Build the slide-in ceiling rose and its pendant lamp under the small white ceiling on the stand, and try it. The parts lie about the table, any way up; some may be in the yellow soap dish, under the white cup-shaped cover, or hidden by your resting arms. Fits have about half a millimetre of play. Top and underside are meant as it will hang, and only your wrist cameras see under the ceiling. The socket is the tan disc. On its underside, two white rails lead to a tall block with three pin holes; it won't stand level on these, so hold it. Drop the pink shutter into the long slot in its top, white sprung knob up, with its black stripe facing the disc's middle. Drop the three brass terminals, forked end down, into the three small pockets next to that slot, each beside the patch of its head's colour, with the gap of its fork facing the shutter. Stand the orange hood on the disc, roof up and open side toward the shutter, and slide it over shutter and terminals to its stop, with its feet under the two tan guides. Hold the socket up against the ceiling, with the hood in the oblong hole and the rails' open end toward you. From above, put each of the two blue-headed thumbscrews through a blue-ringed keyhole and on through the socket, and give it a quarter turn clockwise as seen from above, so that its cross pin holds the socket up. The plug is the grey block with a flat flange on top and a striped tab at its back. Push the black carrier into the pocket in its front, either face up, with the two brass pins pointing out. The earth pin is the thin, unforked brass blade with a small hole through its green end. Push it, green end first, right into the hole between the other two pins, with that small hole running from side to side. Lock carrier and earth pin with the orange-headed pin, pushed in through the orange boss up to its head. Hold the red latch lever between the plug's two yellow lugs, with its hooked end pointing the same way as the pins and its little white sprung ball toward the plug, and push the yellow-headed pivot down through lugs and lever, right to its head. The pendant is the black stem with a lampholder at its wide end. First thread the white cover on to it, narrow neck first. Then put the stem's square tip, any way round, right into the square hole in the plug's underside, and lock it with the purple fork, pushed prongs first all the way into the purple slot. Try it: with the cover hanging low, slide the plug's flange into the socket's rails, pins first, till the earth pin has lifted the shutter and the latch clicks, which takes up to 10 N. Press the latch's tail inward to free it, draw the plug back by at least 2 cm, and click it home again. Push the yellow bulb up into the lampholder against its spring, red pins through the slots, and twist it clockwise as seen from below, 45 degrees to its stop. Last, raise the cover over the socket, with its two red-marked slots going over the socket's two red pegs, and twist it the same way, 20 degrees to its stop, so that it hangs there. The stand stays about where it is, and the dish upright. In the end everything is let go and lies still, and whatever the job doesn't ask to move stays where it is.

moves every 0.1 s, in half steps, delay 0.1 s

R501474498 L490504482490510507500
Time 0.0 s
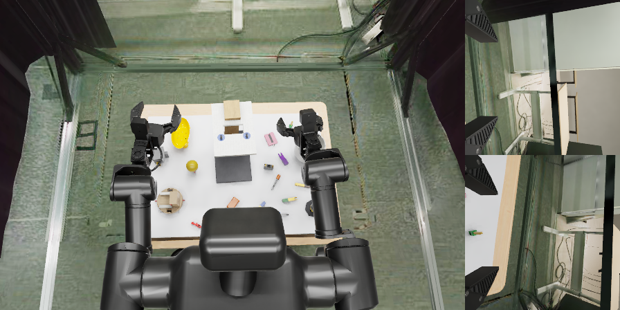C571 R558809399484559579598499520108e576767264 L436778394506527596600502493108e434772247

R503450497498498499500 L482510463483518514500
R523446479493486492500e565484512 L468506455480520520500
R542456462489474486500e601472511 L471510452478522519500e404468489
R538476474493482486500 L480502471488512512500e434476494
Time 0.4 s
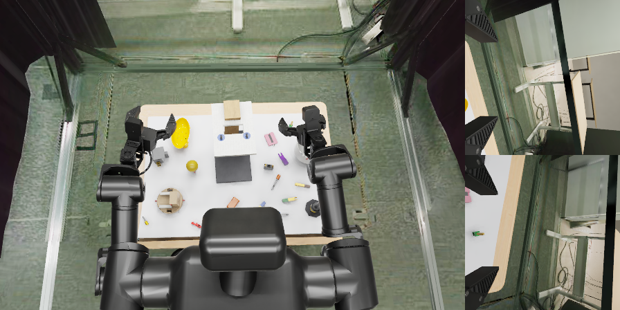C571 R559802395480563575596498527108e582765265 L433781387515540590597509479108e424769245

R533488471491484487500 L478504470486514511500
R537496453485476484500 L480512458478520514500
R554486450485470480500 L466508454477522521500
R551490446482470481500 L473508453478524519500
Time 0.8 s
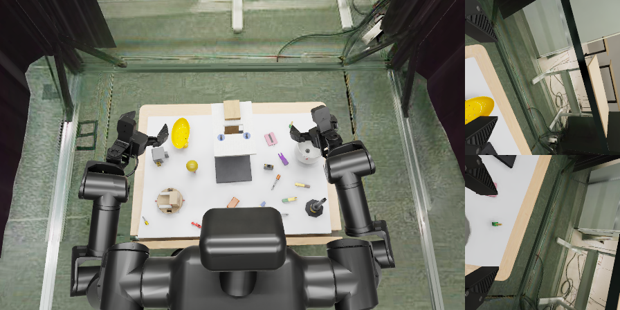C571 R567799388476571566590492543108e598759266 L429783379522553582593515465108e409762245

R551494446482470481500 L471510452478522519500
R553492447482470481500 L470510451478522519500
R553494445483470479500 L472510450477524518500
R552492444483470479500 L470512451476524520500
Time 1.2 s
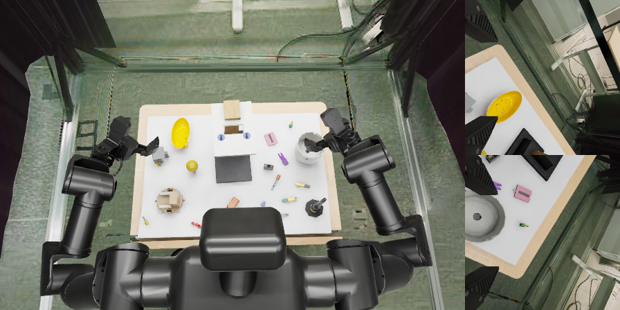C571 R576797377472582550577488562108e616746267 L424785369527568568583519447108e395752245

R550494444482470481500 L471514452476522520500
R552494444482470481500 L471514452477522518500
R552494444482470481500 L472512450477524518500
R552496443480470480500 L471512452478524519500
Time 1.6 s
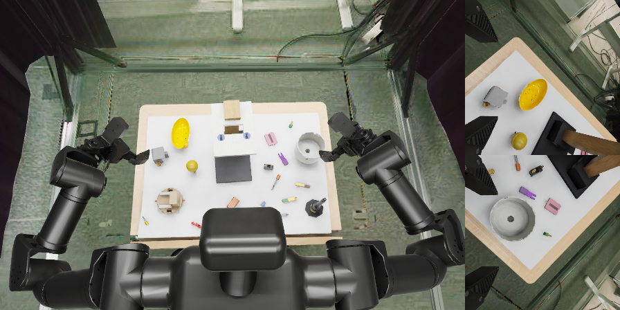C571 R586795366474590534560488579108e628730266 L419788359528582550570518431108e384738247

R552496443480470480500 L471512452478524519500
R554496443482470481500 L472514450476524520500
R556494444482472481500 L470512451476524520500
R553496445482474481500 L472510454478522519500
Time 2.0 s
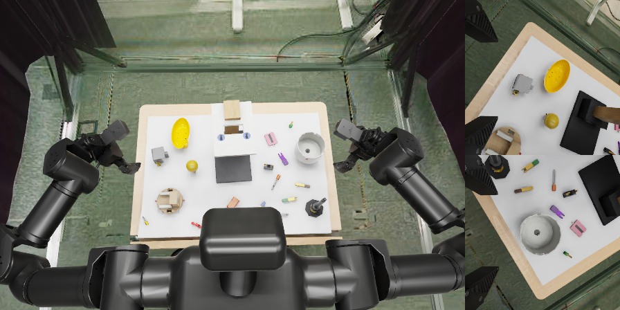C571 R595794355480597517540492591108e635714266 L414790348524592531554513417108e377725250

R535498467489482486500 L479508473486512511500
R529500469490486489500 L485506476489512510500
R527498469489484491500 L482506472486514511500
R530496472492484490500 L481506474486514511500
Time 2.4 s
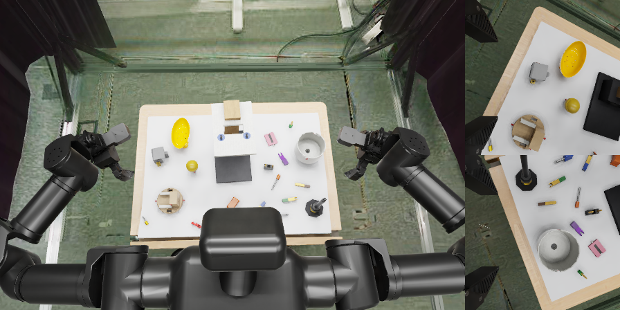C571 R602793347487599506527497596108e637703266 L410792342518597517544508410108e375718252

R523498479494490493500 L486504483492508507500
R513502486495496496500 L490502484493506506500
R505502494e500504500 L490502482493508506500
L490504484493508506500
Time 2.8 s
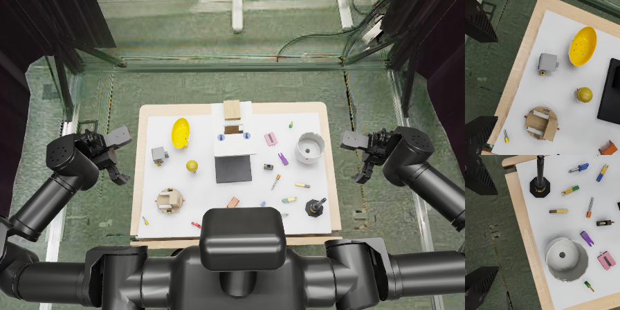C571 R605793344491600502521500598108e638696266 L408793338514599510537504407108e375716254

L488502488493506506500
L490502489493506506500
L492502488493506506500
L494502489494506504500
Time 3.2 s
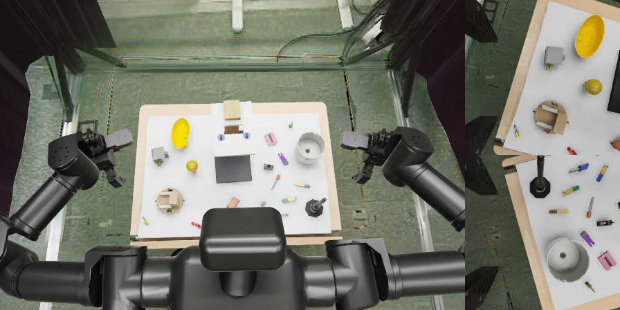C571 R605793344492600502521500598108e638697266 L406793335510599504533501405108e375716254

L500502496
hold
hold
hold
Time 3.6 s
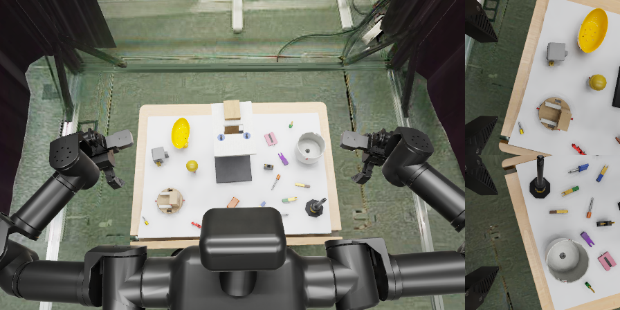C571 R605793344491600502521500598108e638697266 L405793334509600502531499405108e375716254

L517510492507508508460
L532518484516516518460
L541522473516524523460
L544524472514526522460
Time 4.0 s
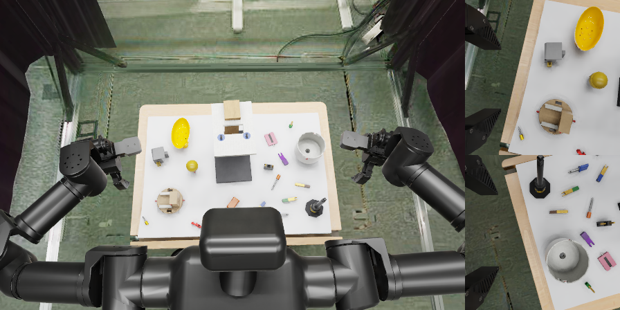C571 R605793344491600502521500598108e638697266 L409795333501600510523509403083e375716253

L541526473514526522476
L543528473515526520486
L546528471513526519495
L544528472513526519500
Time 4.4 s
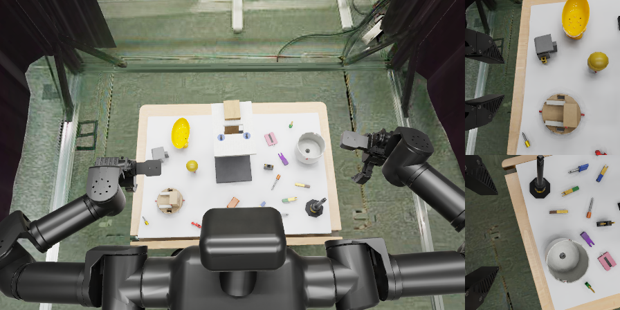C571 R605793344491600502521500598108e638697266 L416799330487596523503524403051e375719252

L542528471511526518500
L537528471511526520500
L535526472511528520500
L536528470509528519500
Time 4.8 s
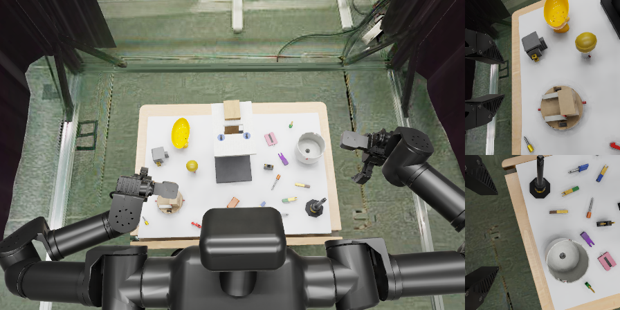C571 R605793344491600502521500598108e638697266 L423803326478590538480534408050e378726251

L533526471509528519500
L530526472509528519500
L526524472511526520500
L526522472511526520500
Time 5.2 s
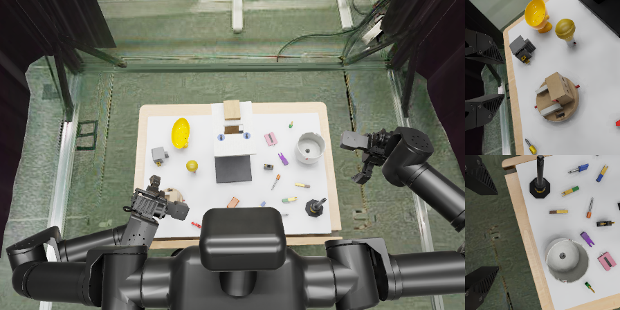C571 R605793344491600502521500598108e638697266 L429806323474582551457538418050e380732249

L527522470509528519500
L523520473509528519500
L523518473511528520500
L522516475511528520500
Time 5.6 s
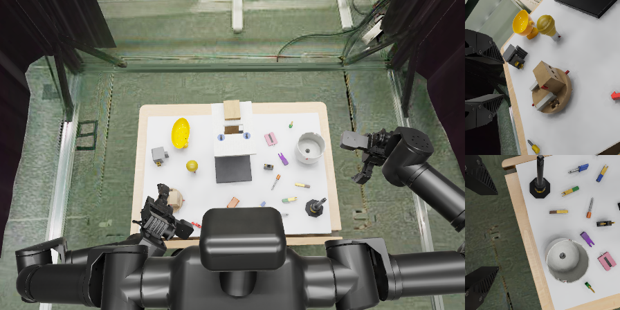C571 R605793344491600502521500598108e638697266 L434808319473572564436537432050e382735246

L523516473511528520500
L522514475512528521500
L522512475511528518500
L521510474511528518500
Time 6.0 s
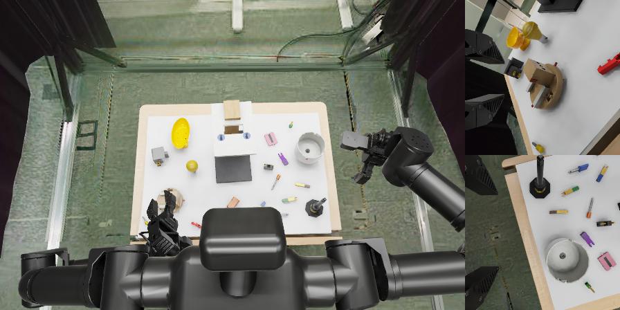C571 R605793344491600502521500598108e638697266 L439810315478561576419532451050e383737242

L518508475512528521500
L517510473512528521500
L519506473511528518500
L519506473511528518500
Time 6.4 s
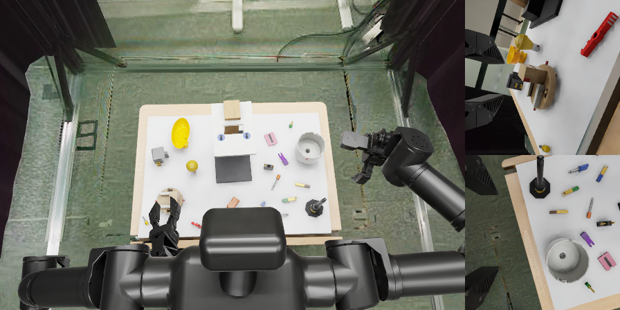C571 R605793344491600502521500598108e638697266 L443810311486550585407524471050e383737240

L515504476513528519500
L513506475512528521500
L505506485507516514500
L499514497502506505500
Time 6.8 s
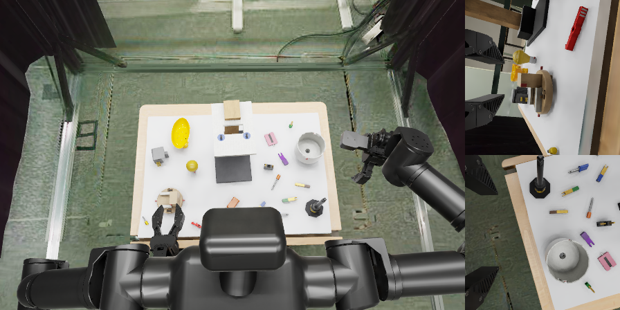C571 R605793344491600502521500598108e638697266 L447810307497540591401513491050e383737238

L499514506501504503500
L503514508
L502512510501502503500
L503512512503504503500
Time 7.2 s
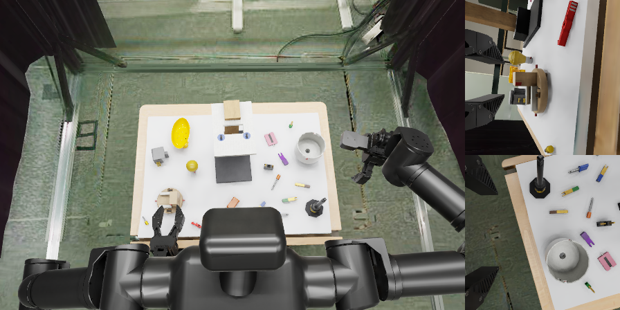C571 R605793344491600502521500598108e638697266 L447813308499540592401511494050e383738238

L503512512
L502508510
L502502505
hold
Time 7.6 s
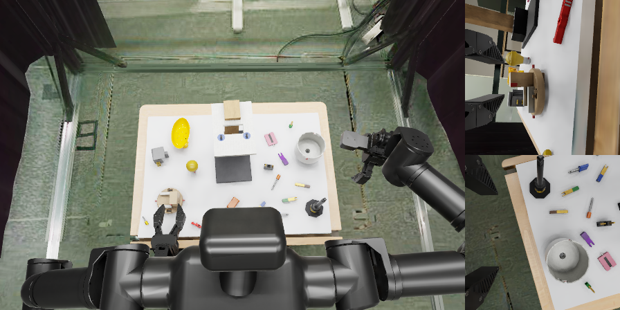C571 R605793344491600502521500598108e638697266 L448815309500539592401510495050e384739238

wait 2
L501514512
L502526521
L497530525
L498526523
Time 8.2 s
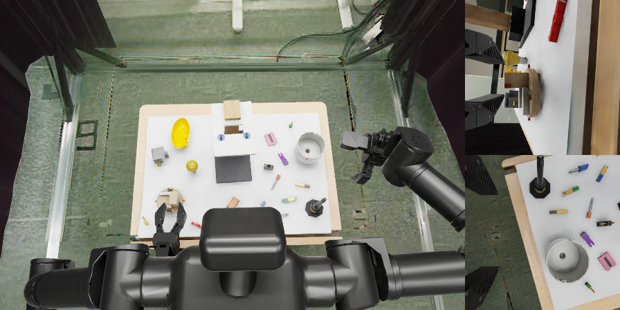C571 R605793344491600502521500598108e638697266 L448818312500539592401510496050e386741239

L499518517
L499512513
L500512511
L501512512
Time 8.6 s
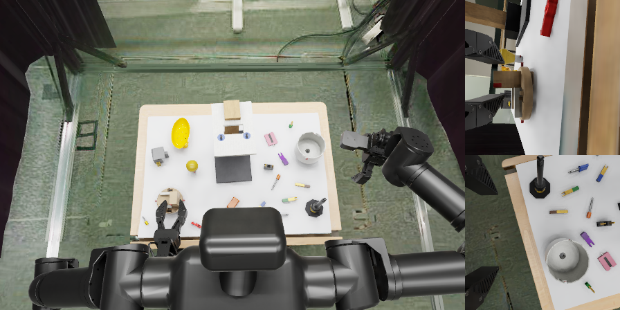C571 R605793344491600502521500598108e638697266 L448822315500539592401510496050e388744239

L501512512
L499508508
L499508508
L500510511
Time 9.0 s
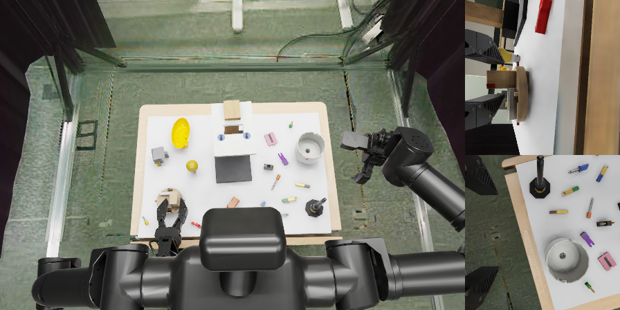C571 R605793344491600502521500598108e638697266 L448824316500539592401510496050e389745240

L500506509
L500502504
hold
hold
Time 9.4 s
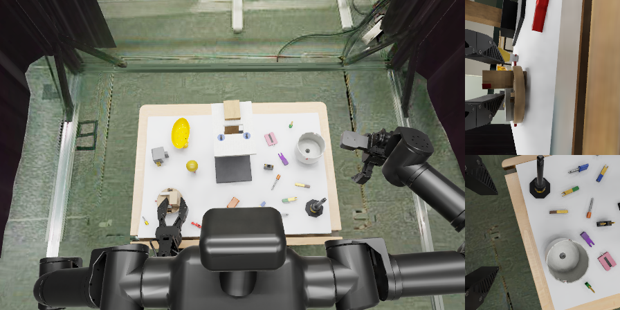C571 R605793344491600502521500598108e638697266 L448825317500539592401510495050e389746240

hold
L499500502500502500464
L499500502500502500464
L497500501500500500471
L496500500500500500487
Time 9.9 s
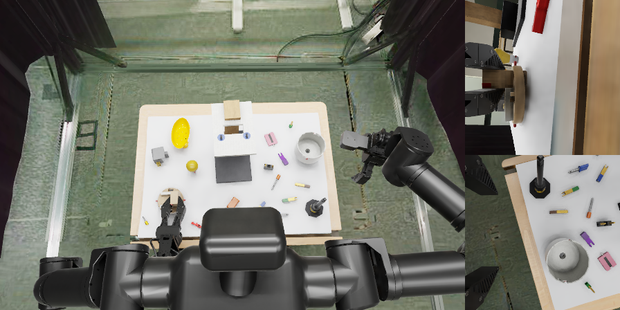C571 R605793344491600502521500598108e638697266 L449825318501539592401510496028e389746240

L496500498499500502487
L496500498499500502487
L496500498
L496500500
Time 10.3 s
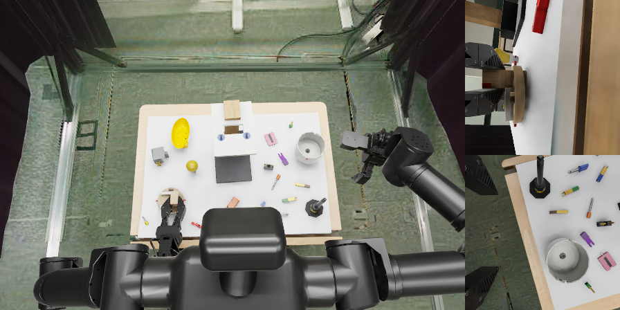C571 R605793344491600502521500598108e638696266 L449825318500539592401510496028e389746240

L496500500
L496500498
L495500498
L494500499
L496500500
L496500498
L495500498
L495500498
L496500500
L496500500
L495500498
L495500498
L496500500
L496500498
L495500498
L495500498
L496500498
L496500498
L496500498
L496500498
L496500498
L496500498
L496500498
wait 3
R477500503509510509460
R454502503521518516460
R450504495523520513460
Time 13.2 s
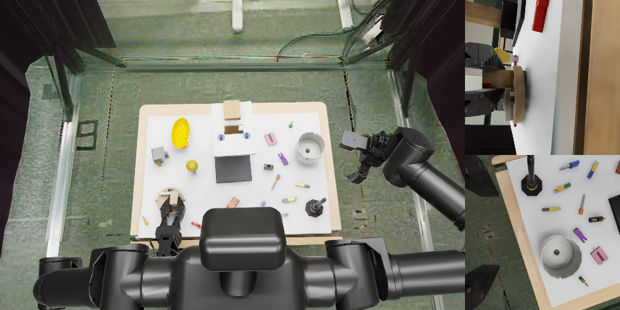C571 R601793345486599508526496596096e638693266 L449825318500539592401510496028e389746240

R441510489518522513468
R450508490513514510484
R450510495510512507492
R439514499512516508500
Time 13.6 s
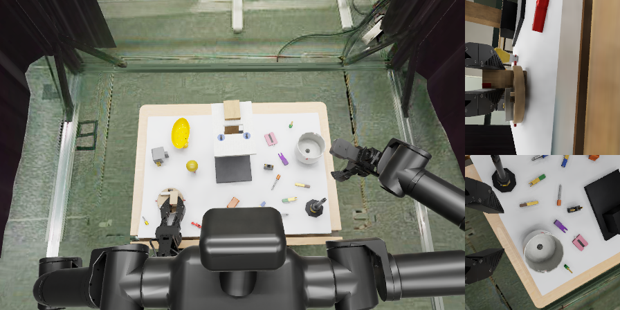C571 R591795344481595523539486591059e638687265 L449825318500539592401510496028e389746240

R423518496512518512500
R453512496507510508500
R454516499506510507500
R444520507508516506500
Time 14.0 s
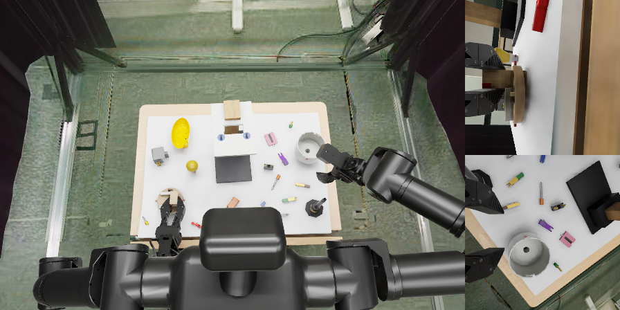C571 R580798344479592532550482585057e638696266 L449825318500539592401510496028e389746240

R421524504508518510500
R444512507507512508500
R449516512504512506500
R444522521506518507500
